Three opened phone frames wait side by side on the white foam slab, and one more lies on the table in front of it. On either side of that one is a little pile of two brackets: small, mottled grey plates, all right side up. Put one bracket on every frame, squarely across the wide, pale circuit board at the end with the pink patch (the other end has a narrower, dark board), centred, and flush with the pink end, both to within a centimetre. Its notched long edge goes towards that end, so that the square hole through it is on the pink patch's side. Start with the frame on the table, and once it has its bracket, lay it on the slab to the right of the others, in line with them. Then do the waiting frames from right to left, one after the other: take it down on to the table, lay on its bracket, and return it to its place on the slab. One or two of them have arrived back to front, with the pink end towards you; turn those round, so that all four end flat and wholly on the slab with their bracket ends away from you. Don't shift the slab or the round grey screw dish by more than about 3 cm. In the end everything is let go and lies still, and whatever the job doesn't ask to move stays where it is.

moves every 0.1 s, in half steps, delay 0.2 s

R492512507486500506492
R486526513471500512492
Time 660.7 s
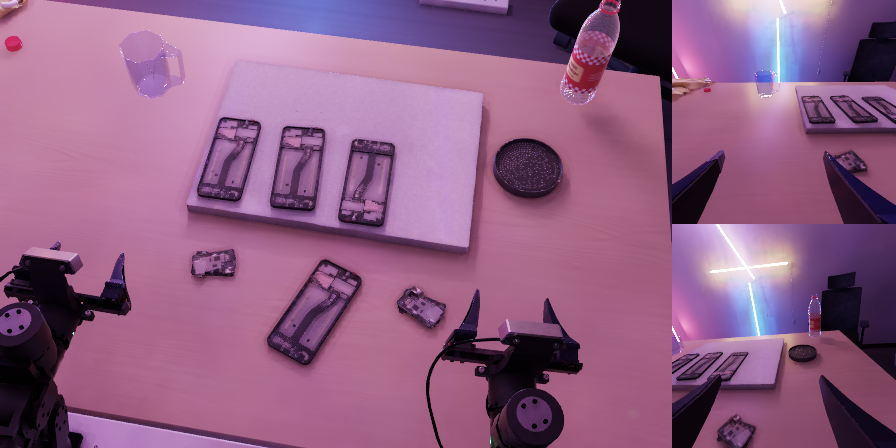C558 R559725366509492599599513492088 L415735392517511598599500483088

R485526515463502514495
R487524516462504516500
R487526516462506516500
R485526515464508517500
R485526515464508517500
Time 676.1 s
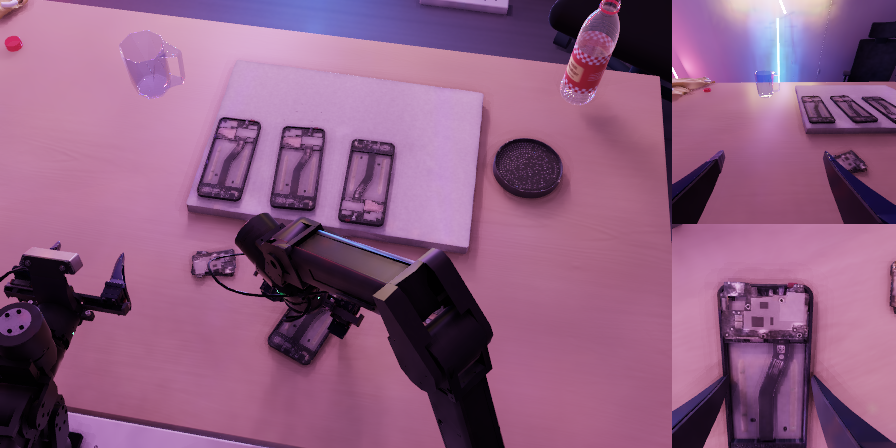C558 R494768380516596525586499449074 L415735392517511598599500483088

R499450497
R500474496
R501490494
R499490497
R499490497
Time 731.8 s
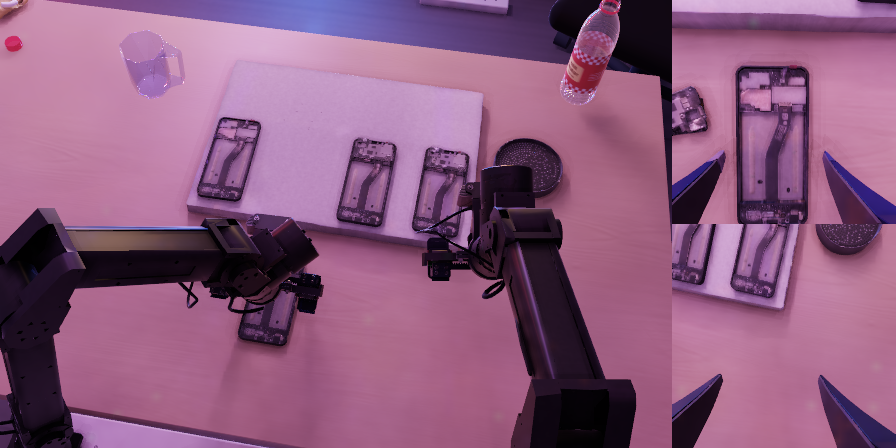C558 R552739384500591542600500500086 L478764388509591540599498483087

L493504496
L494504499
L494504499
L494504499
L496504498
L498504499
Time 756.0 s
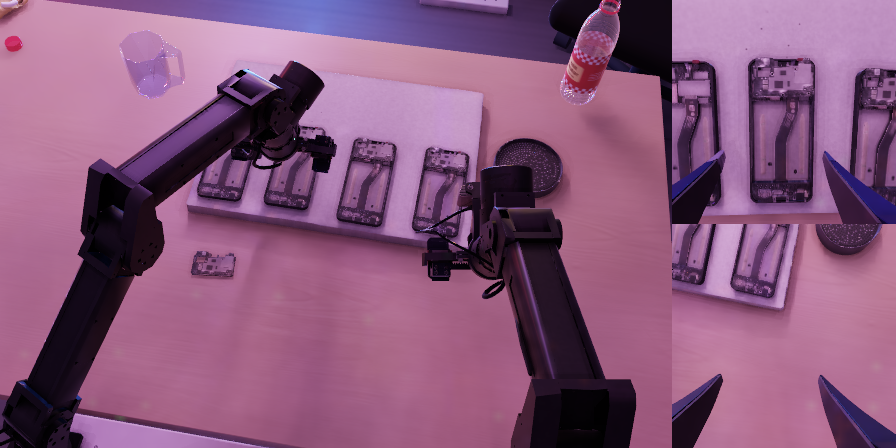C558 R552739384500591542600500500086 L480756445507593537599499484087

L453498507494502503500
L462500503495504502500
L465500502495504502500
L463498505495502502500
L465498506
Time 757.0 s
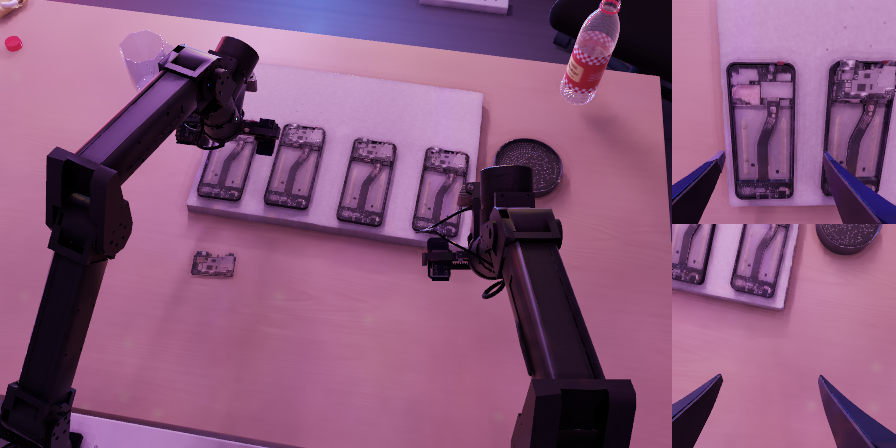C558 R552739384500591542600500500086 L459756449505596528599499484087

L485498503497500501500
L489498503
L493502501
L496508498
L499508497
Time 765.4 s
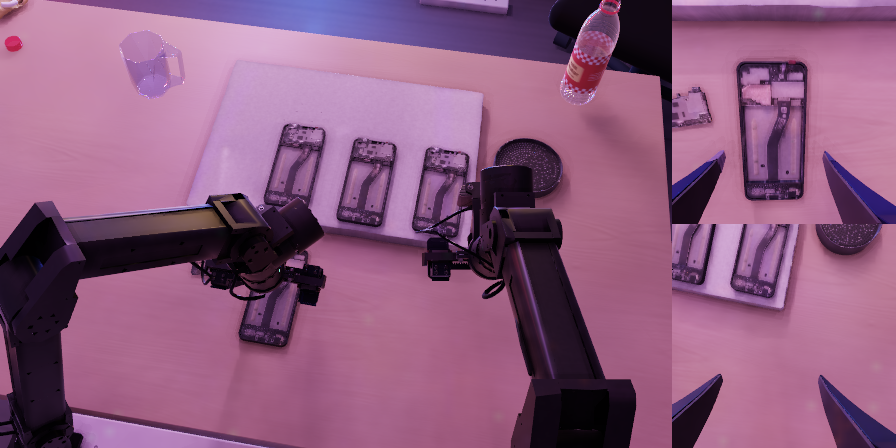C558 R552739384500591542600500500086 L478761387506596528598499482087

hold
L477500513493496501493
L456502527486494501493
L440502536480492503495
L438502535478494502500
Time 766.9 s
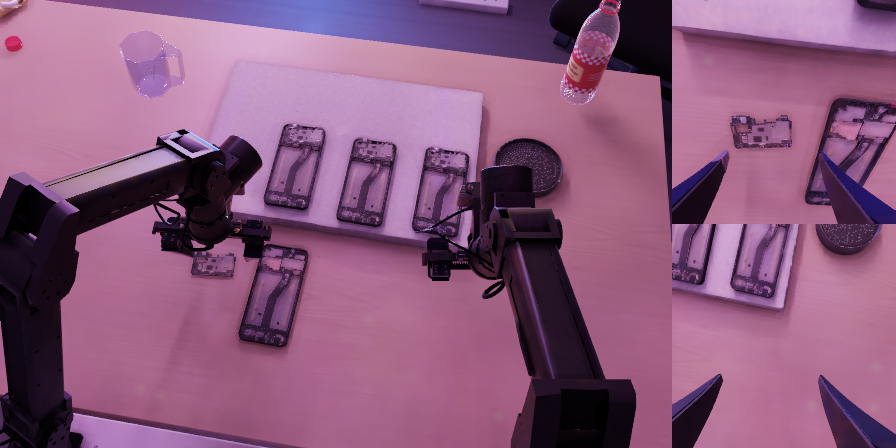C558 R552739384500591542600500500087 L456762400500600505600501493080

L489502503494500499500
L489504503493500501500
L493504501494500499500
hold
L502502496
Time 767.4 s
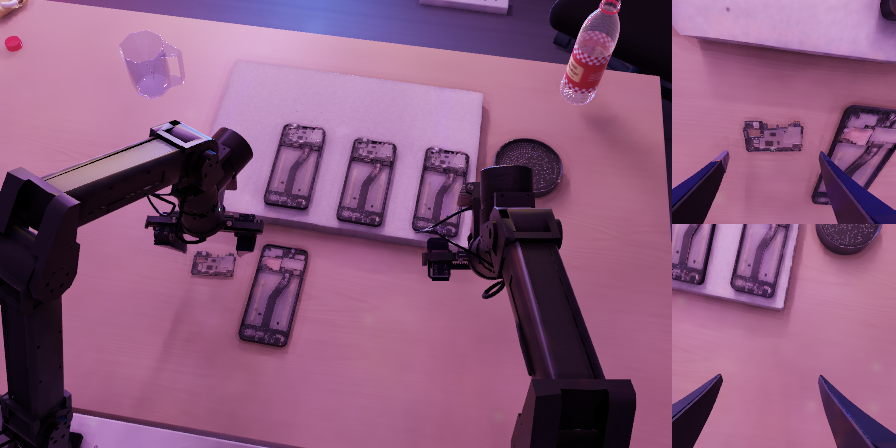C558 R552739384500591542600500500087 L453762402499600502600501494080

L503502495
L503502495
hold
hold
hold
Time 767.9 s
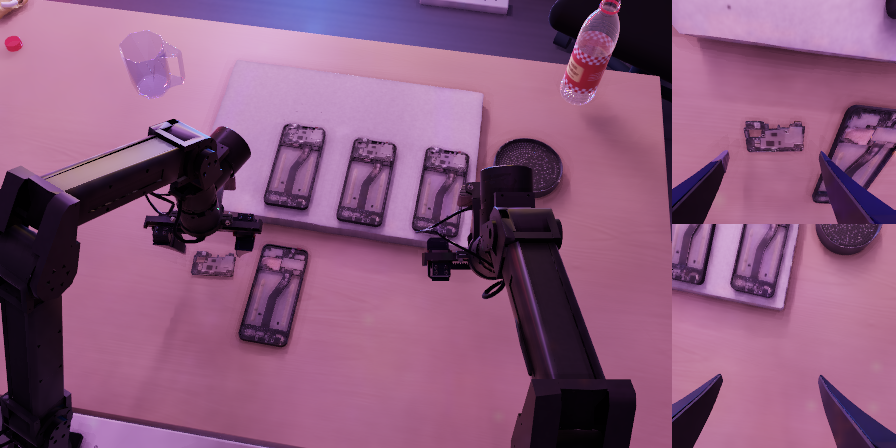C558 R552739384500591542600500500087 L453763402500600500600500494080

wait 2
L499514502
L499530502
L501536503
L503530504
L503522504
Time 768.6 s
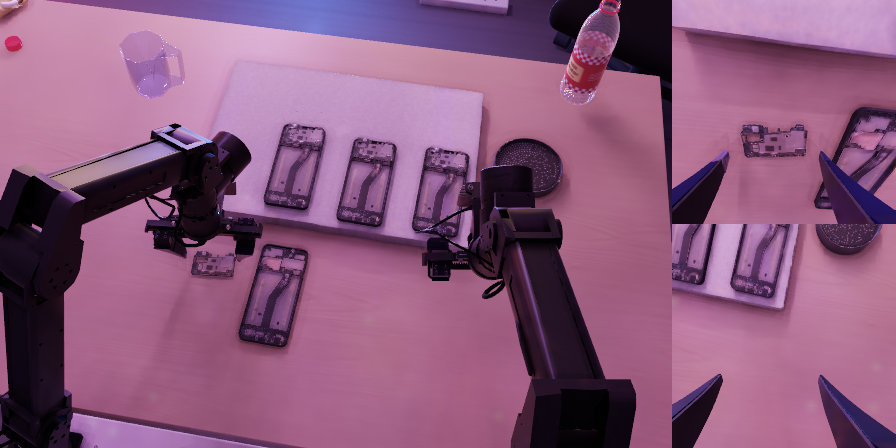C558 R552739384500591542600500500087 L453766401500600499600500494080

L501518503
L501510503501500498475
L501508503502500501475
L500508500500500500486
L500508500500500500490
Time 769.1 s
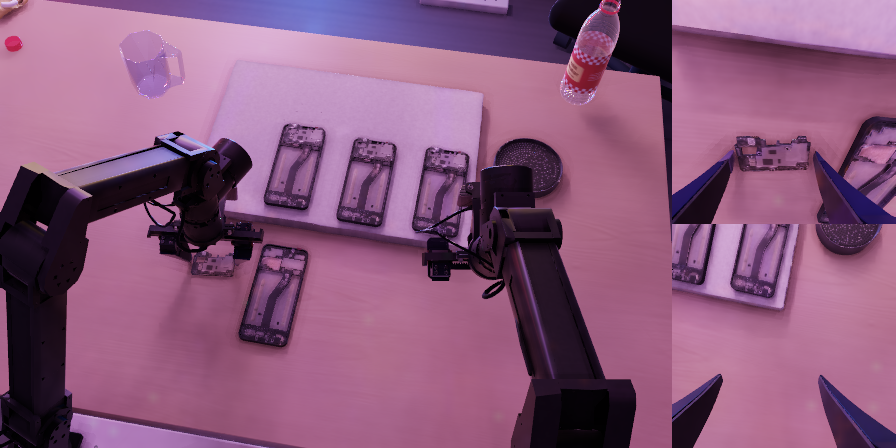C558 R552739384500591542600500500087 L453769402500600500600500494068

L500508500500500500490
L500508500500500500490
L500496500
L500486500
L501466498
L500450500
L500458500
L498476499
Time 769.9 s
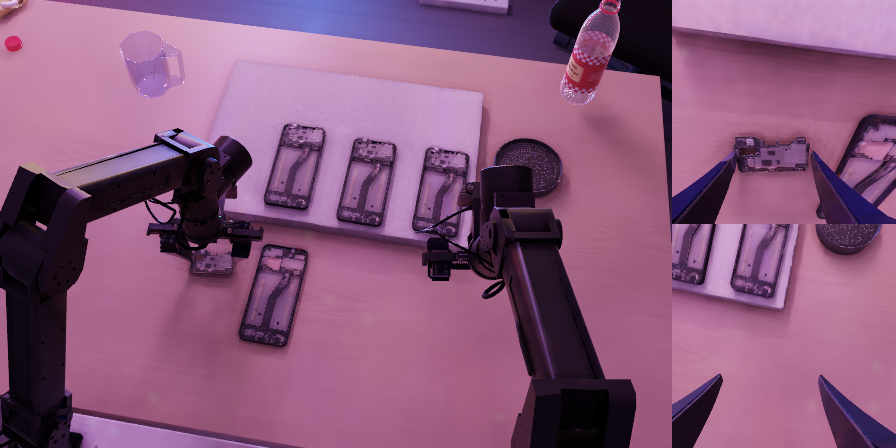C558 R552739384500591542600500500087 L453767402500600499600500494065

L497490496
L500490500
L500490500
L500490500
L500490500
L500494500
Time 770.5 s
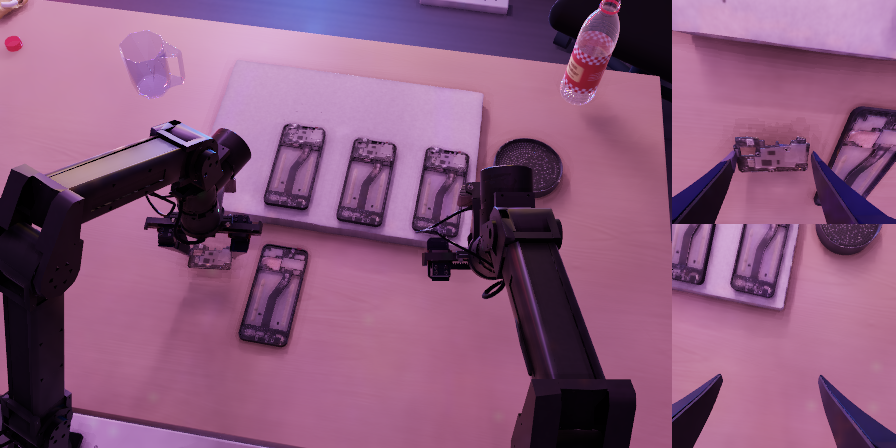C558 R552739384500591542600500500087 L453764402499600499600500494065

hold
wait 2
L523498503500502500490
L549500506500506500490
L569504502500508500490
L572508500497508501490
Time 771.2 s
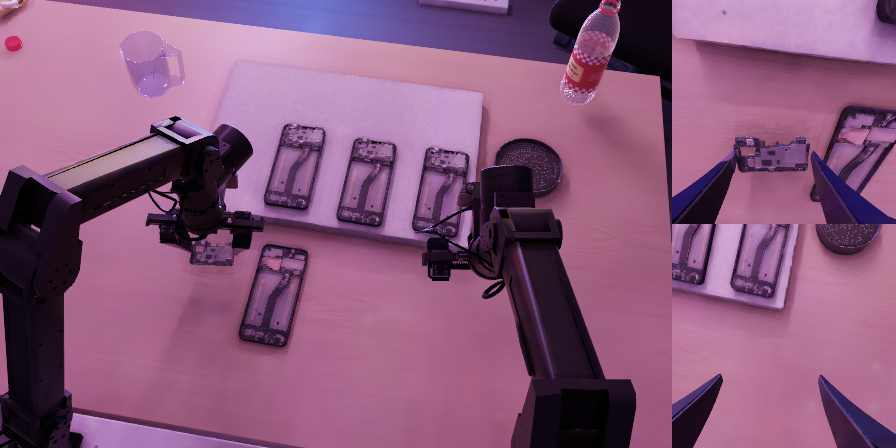C558 R552739384500591542600500500087 L456762403500600500600500493065

L567506501499506502490
L541506499
L533506497498504504490
L534506500
L531506501499504502490
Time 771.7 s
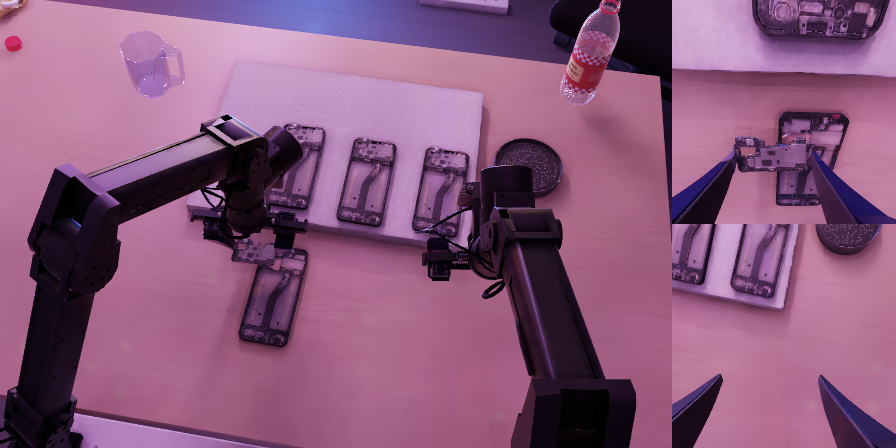C558 R552739384500591542600500500087 L471762403501600501599499486065

L526506498
L520506501
L518506500
L514506499498502504490
L514506499
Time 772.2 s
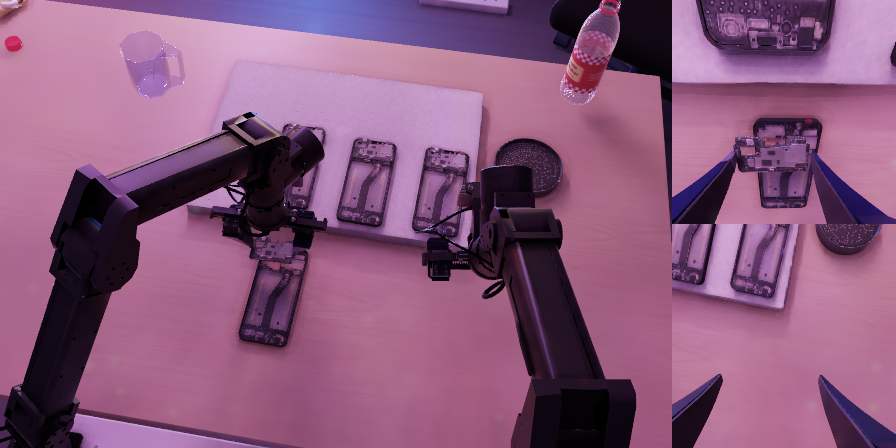C558 R552739384500591542600500500087 L478762404501600500599499484065

L513508498
L513506500499502502490
L507506499
L503506499
L499506497
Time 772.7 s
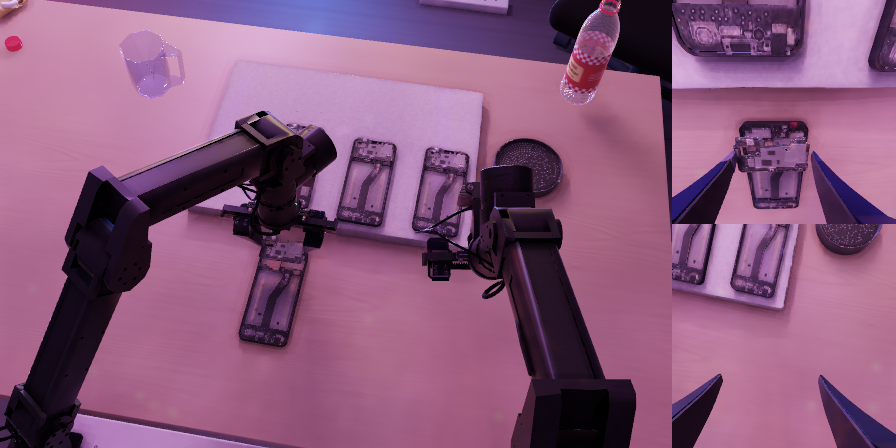C558 R552739384500591542600500500087 L481762404501600500599499483065

L499508497
L499508497
L499508497
L500506500
L500504500
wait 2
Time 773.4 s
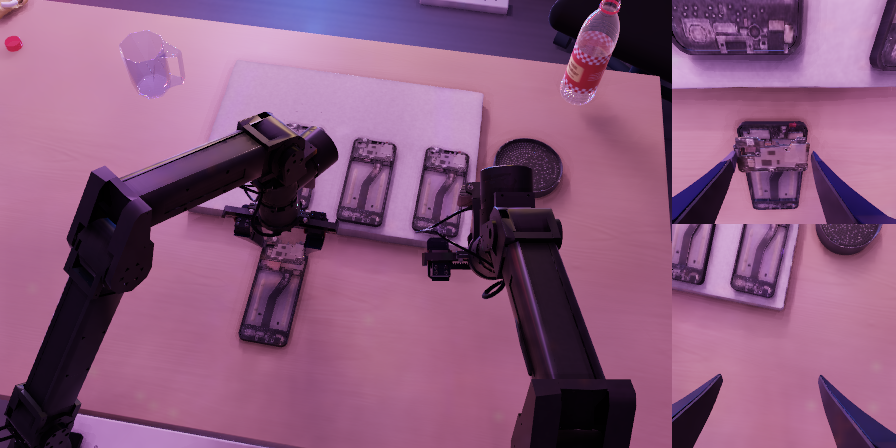C558 R552739384500591542600500500087 L481763404500600499598500482065

hold
L499510502
L499520502
L499524502
L501520503
L501514503
L499512502
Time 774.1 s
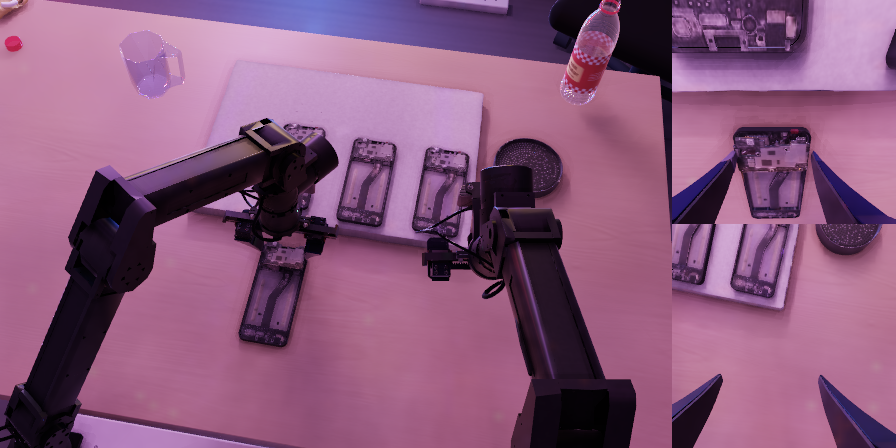C558 R552739384500591542600500500087 L481766404500600499598500482065

L499508502
L499504502
L499502502500500500523
L499502502500500500523
L495502502501500503516
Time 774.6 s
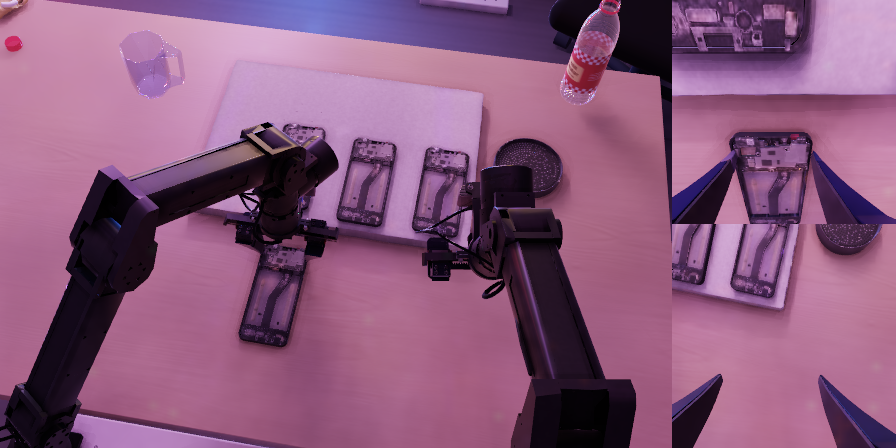C558 R552739384500591542600500500087 L482768403501600500598499482072

L486502506
L484486501505498503500
L483470493510498503500
L493464467520500497500
L507468447523502490500
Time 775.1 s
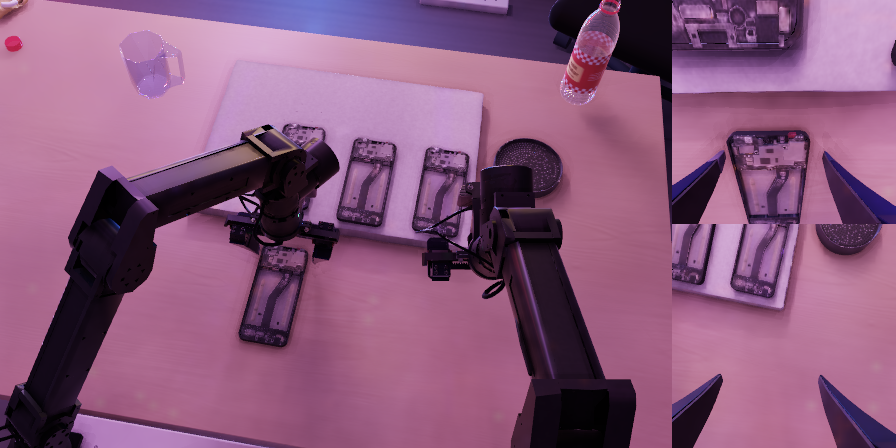C558 R552739384500591542600500500087 L480767403499600501598501482087

L516476448523502487500
L518484475515500488500
L516486483515500490500
L512488477514500491500
L514486473512502490500
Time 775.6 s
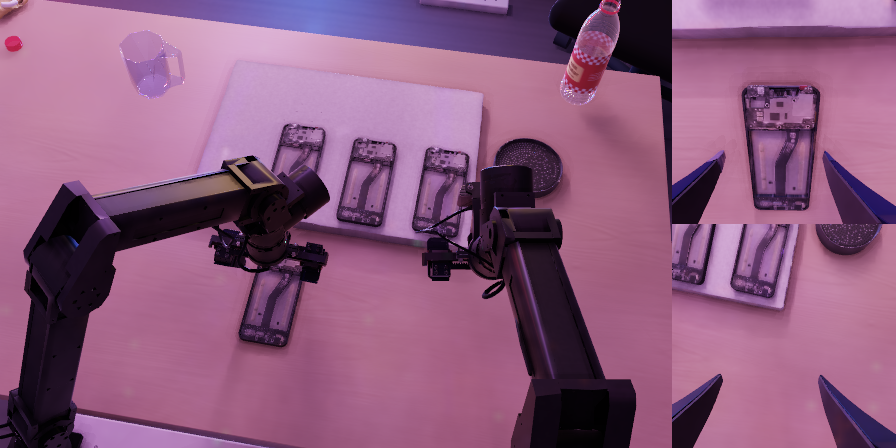C558 R552739384500591542600500500087 L477763394500599515598503482087

L517486477510502489500
L516486483509500491500
L516488483509500491500
L516488483507502490500
L516488483506502492500
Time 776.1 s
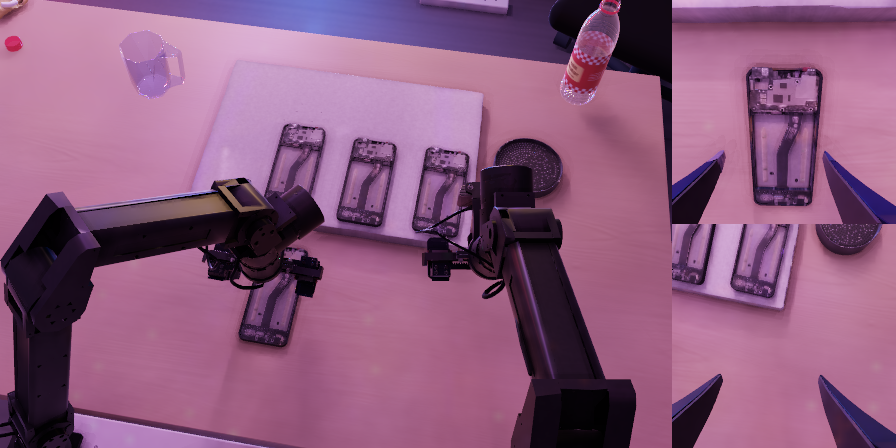C558 R552739384500591542600500500087 L476763390501597523599503483087

L515488485506502492500
L516490491506502494500
L516490495504502493500
L517490498502502492500
L515490497501502494500
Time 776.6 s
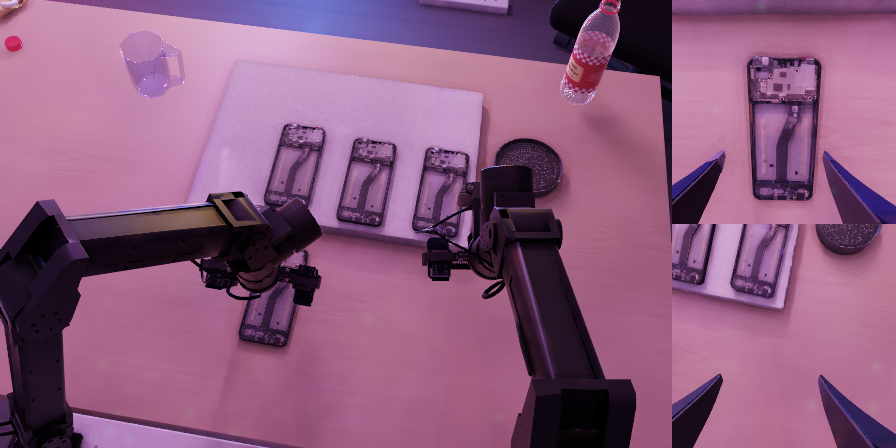C558 R552739384500591542600500500087 L476762388502596527599503483087

L517490498501502494500
L515492497499502493500
L515492497499502493500
L511494497
L508496497
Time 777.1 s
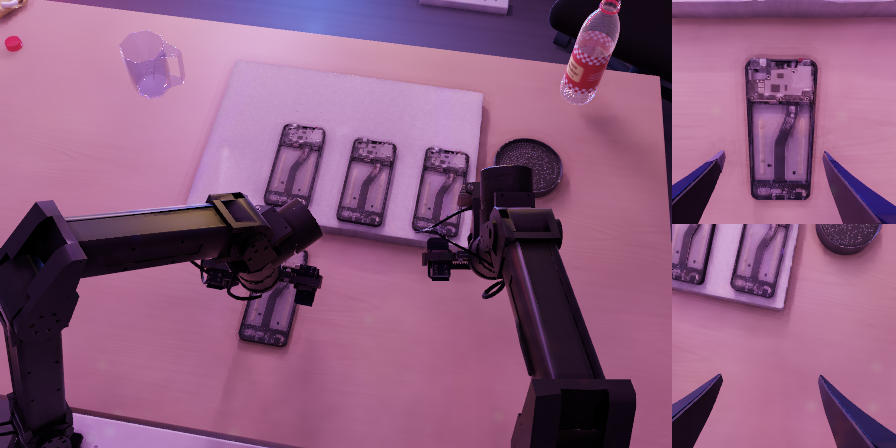C558 R552739384500591542600500500087 L477761387504596527598501483087

L503498499
L503500499
hold
hold
L502520505
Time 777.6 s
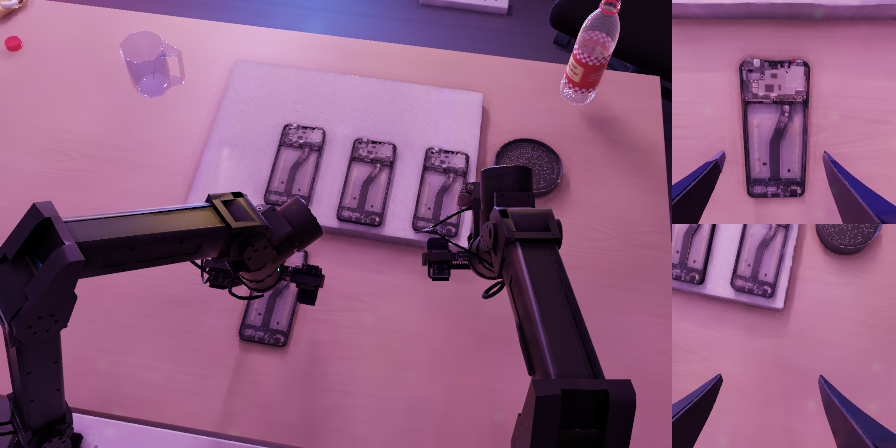C558 R552739384500591542600500500087 L478761387505596527598500482087

L503540511
L502548510
L500544509
L500532509
L499526506
L496516503501500503475
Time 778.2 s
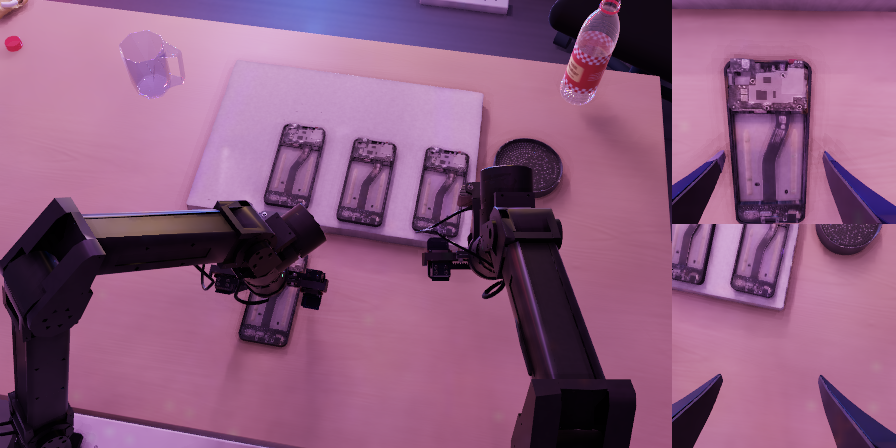C558 R552739384500591542600500500087 L479768389506596527598499482087

L496512500499500502475
L496512498499500502485
L499510497497500501489
L498510499497500501489
L498510499497500501489
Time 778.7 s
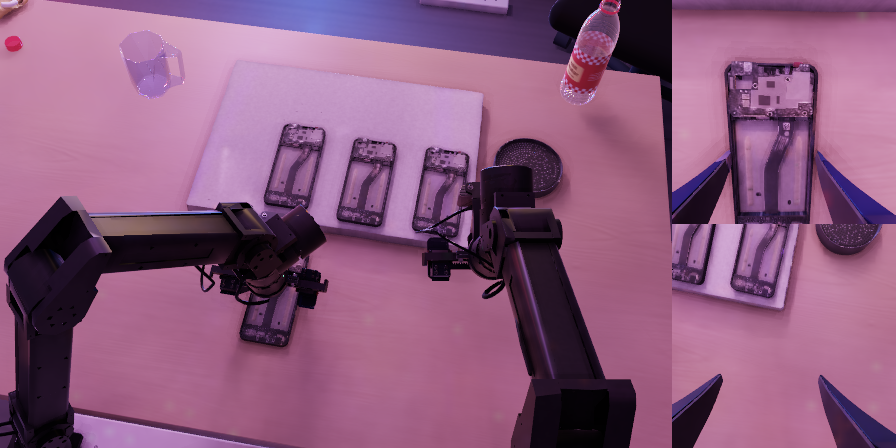C558 R552739384500591542600500500087 L479769390506596528599499483074

L499494497
L500476496
L498454495
L496436500
L496452503
L496478500
L494492499
L497492501
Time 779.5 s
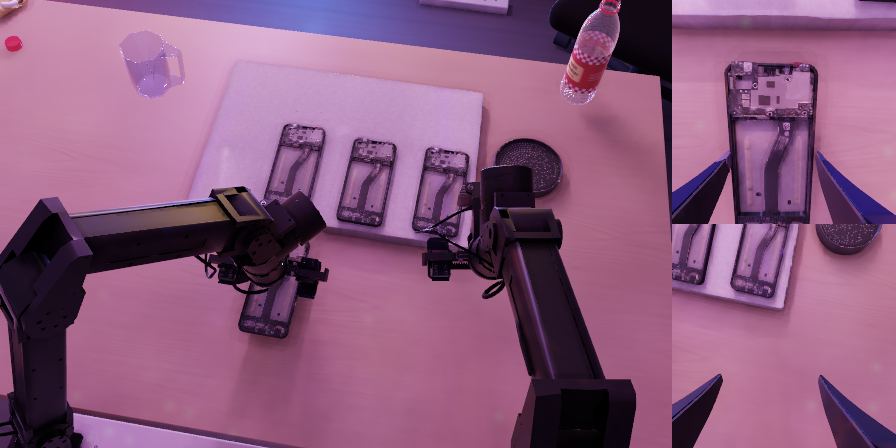C558 R552739384500591542600500500087 L479761389506596527598499483074

L497492501
L499492502
L498492504
L498494504
L499496502
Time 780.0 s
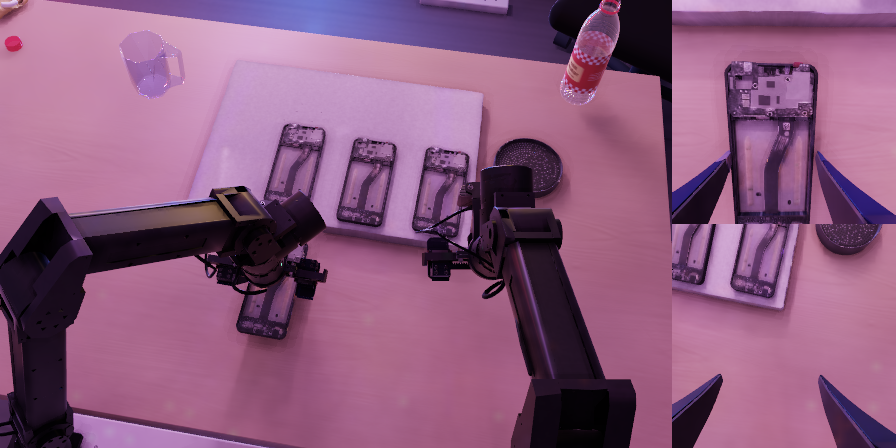C558 R552739384500591542600500500087 L479761389505596526598499483074

hold
hold
hold
hold
L493492517
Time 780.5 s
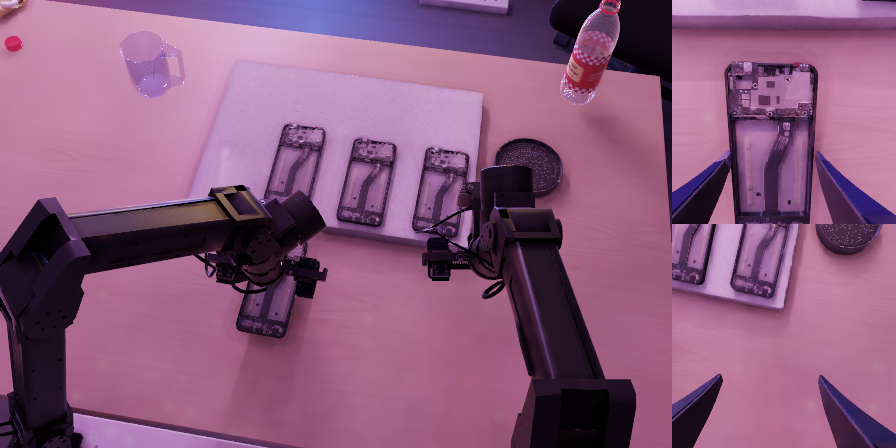C558 R552739384500591542600500500087 L478761389505596527598500483074

L489484535
L479484557
L474490566
L478500554
L481504553
L481506558
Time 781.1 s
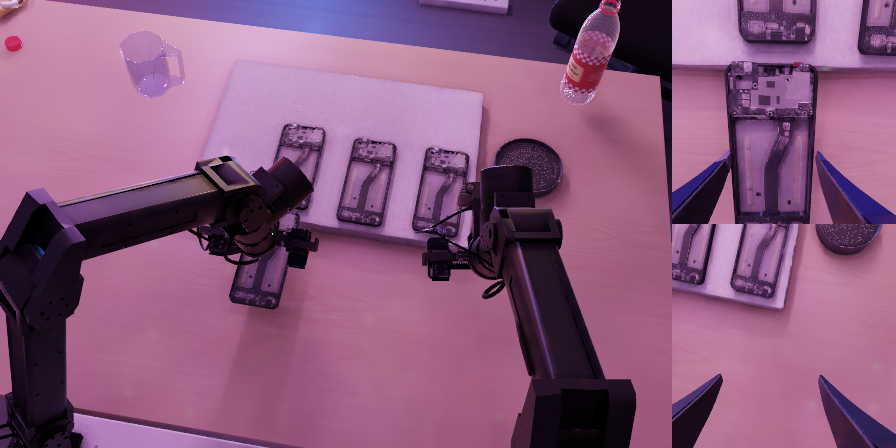C558 R552739384500591542600500500087 L475756401505596529599499484074

L479506566
L485506542
L486506540
L485506551
L477506569
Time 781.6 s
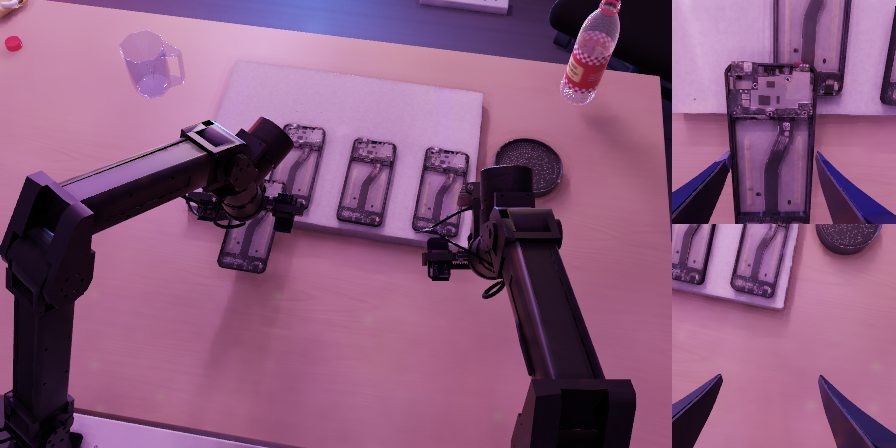C558 R552739384500591542600500500087 L470756414505596528599500484074

L482508543
L486508540497502501490
L486506552
L479506570
L480508542
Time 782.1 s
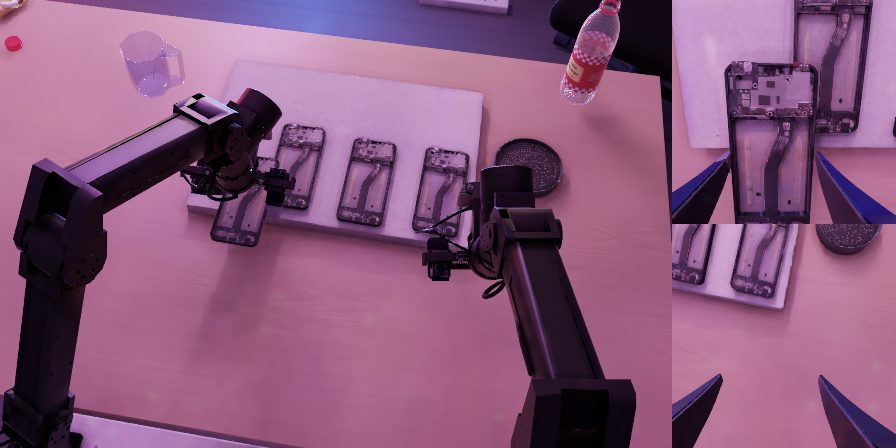C558 R552739384500591542600500500087 L466756427505596528599500483074

L485508537
L486506552
L480506568
L471520564
L478532554
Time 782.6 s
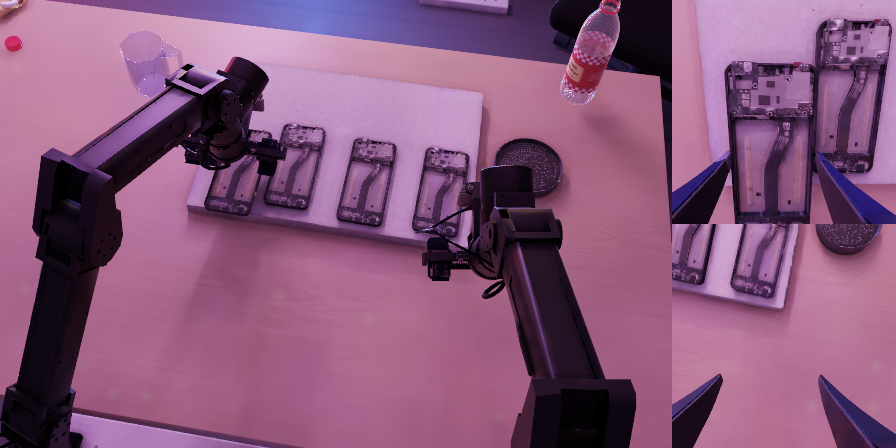C558 R552739384500591542600500500087 L461756444504596528599500484074

L489538533
L500538513
L504530505
L505526507
L504518505
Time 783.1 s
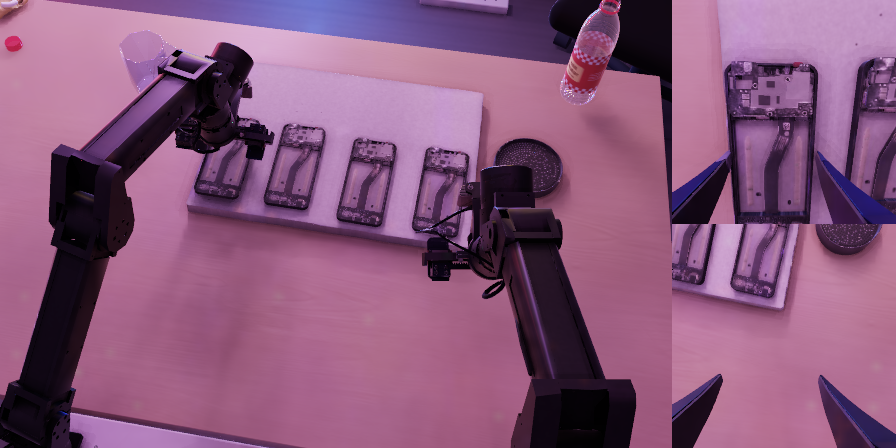C558 R552739384500591542600500500087 L457762451503596527599501484074

L505512503
L505510503500500496515
L504510502500500496515
L504506500499500497510
L507506499
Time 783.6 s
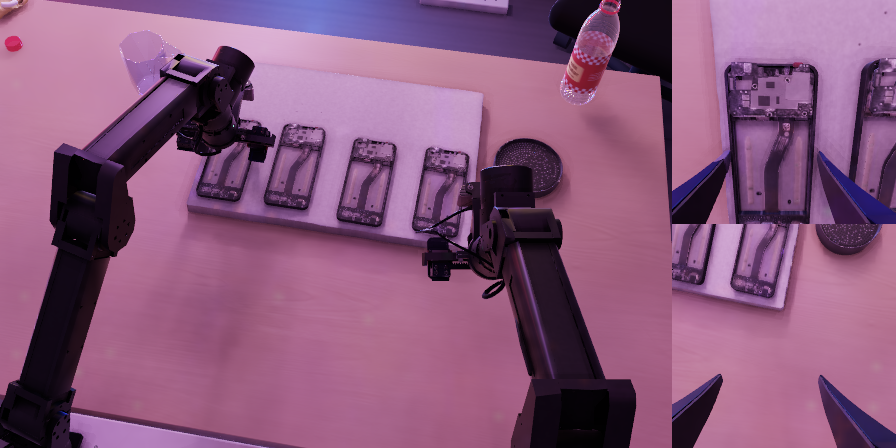C558 R552739384500591542600500500087 L457764452504596528599501484081

L506494494
L501482489
L499462481
L500442479
L500458487
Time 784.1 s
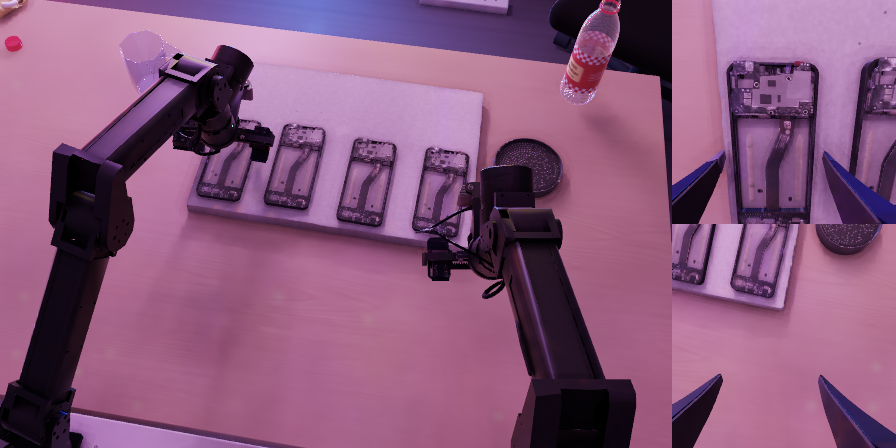C558 R552739384500591542600500500087 L456762451504596527599501484087

L502484492
L499502493
L500502496
L502502496
L502502496
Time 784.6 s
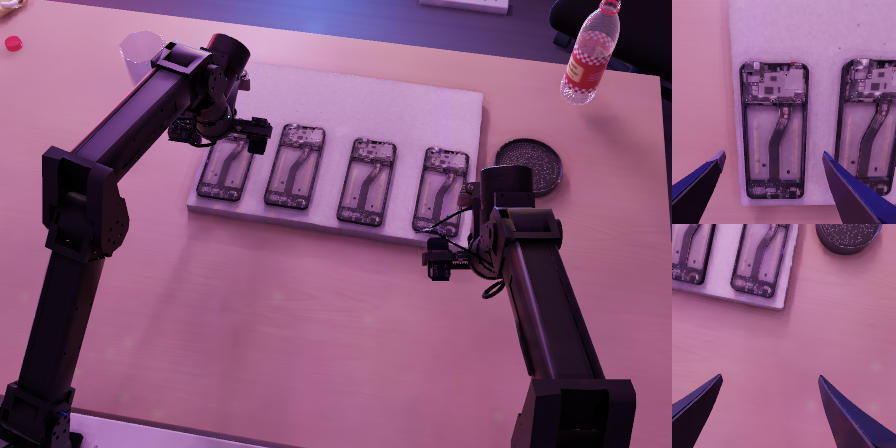C558 R552739384500591542600500500087 L456755450504596528599500483087

hold
hold
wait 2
L498490490
L496478482
L495458470
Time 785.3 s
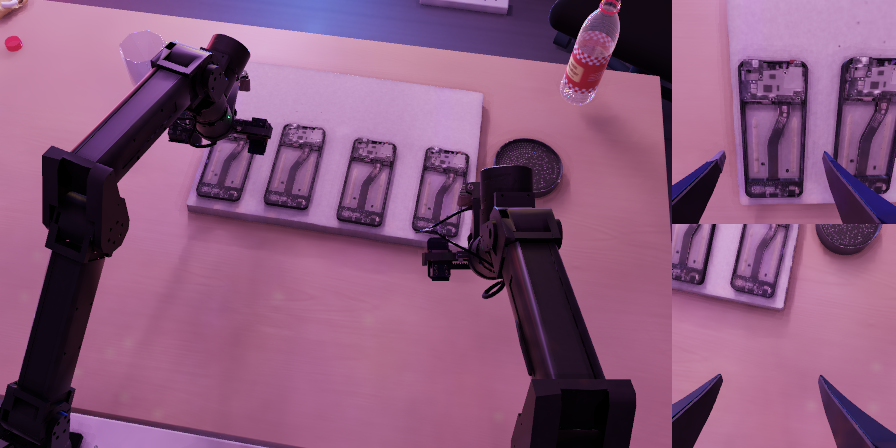C558 R552739384500591542600500500087 L456755449505596527599500484087

L493444462
L491436452
L490434450
L493460467
L496488486
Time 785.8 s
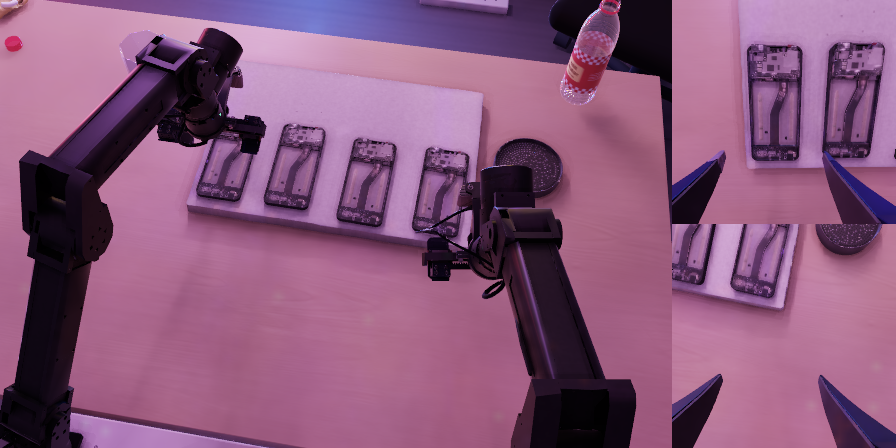C558 R552739384500591542600500500087 L455742440506596527599499483087

L495504497
L496504498
L496504500
L496504500
hold
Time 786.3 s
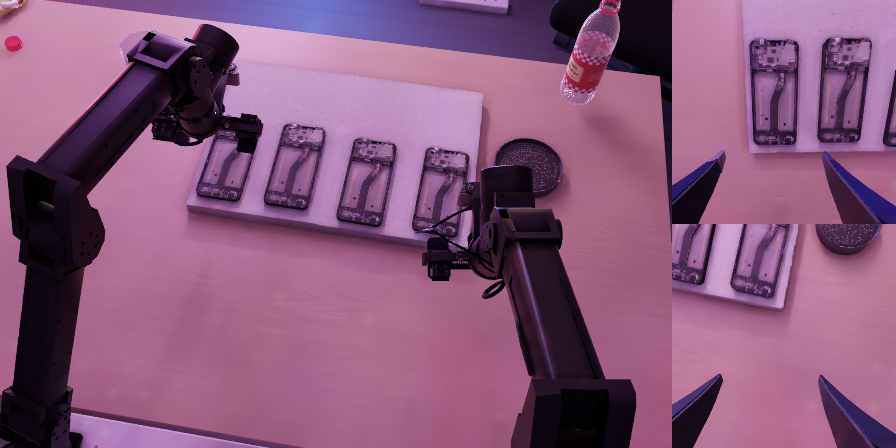C558 R552739384500591542600500500087 L455740438506596527599499483087

hold
hold
hold
hold
hold
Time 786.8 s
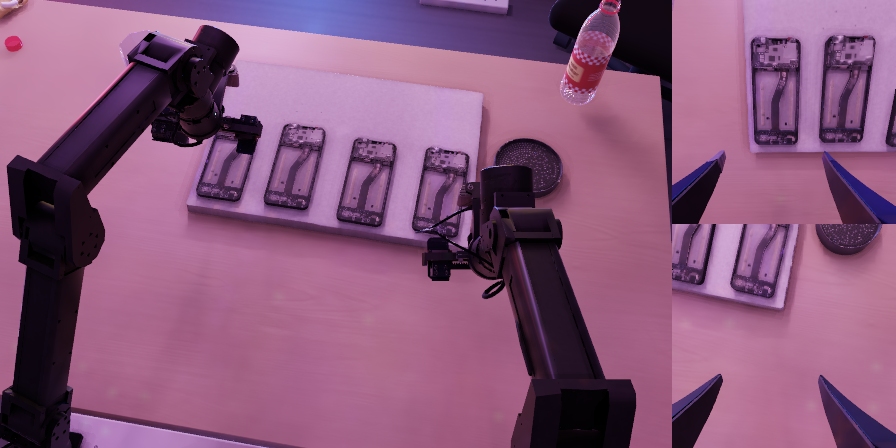C558 R552739384500591542600500500087 L455741438505596527599500484087

hold
hold
hold
hold
hold
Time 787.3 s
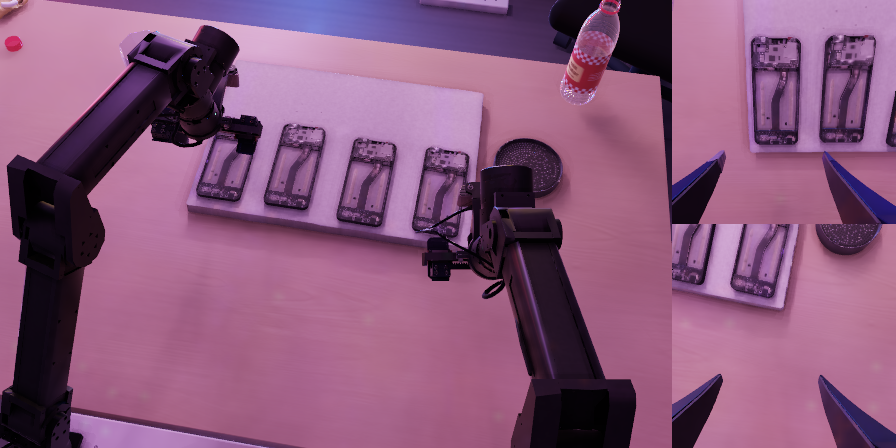C558 R552739384500591542600500500087 L455741438505596527599500484087

hold
hold
hold
hold
hold
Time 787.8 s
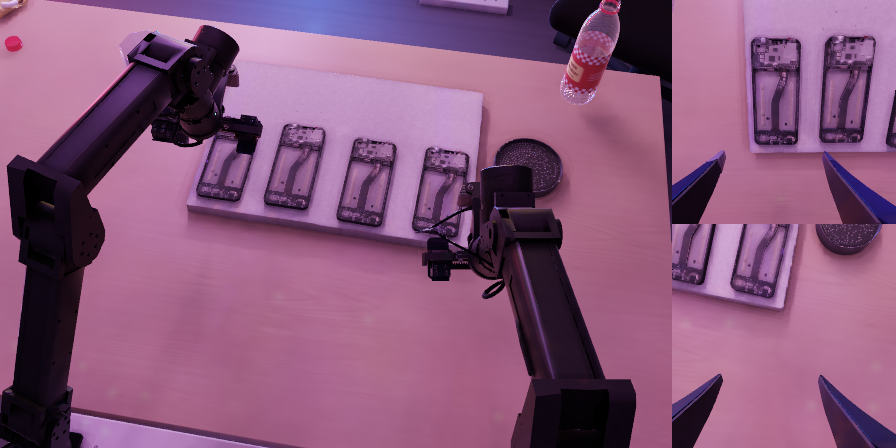C558 R552739384500591542600500500087 L455741438505596527599500484087

done
